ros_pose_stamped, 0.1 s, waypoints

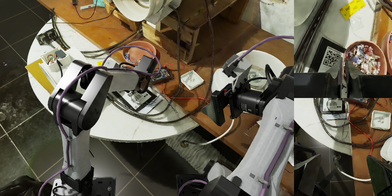R 195 -207 210, 66 56 -51, 65 -76 0, 87. L 423 101 33, 63 61 -48, 78 -47 42, 5. Camera -118 5 697, 56 -2 -83, -3 -100 0
right_pose: {position: {x: 0.1948, y: -0.2068, z: 0.2097}, orientation: {x: -0.814, y: -0.299, z: -0.466, w: 0.173}}
right_gripper: {position: 0.0868}
left_pose: {position: {x: 0.4228, y: 0.1009, z: 0.0333}, orientation: {x: -0.694, y: -0.510, z: -0.504, w: 0.067}}
left_gripper: {position: 0.0045}

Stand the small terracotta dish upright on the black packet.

right_pose: {position: {x: 0.1939, y: -0.2062, z: 0.2092}, orientation: {x: -0.814, y: -0.298, z: -0.468, w: 0.174}}
right_gripper: {position: 0.0870}
left_pose: {position: {x: 0.3995, y: 0.1196, z: 0.0119}, orientation: {x: -0.698, y: -0.491, z: -0.507, w: 0.125}}
left_gripper: {position: 0.0000}
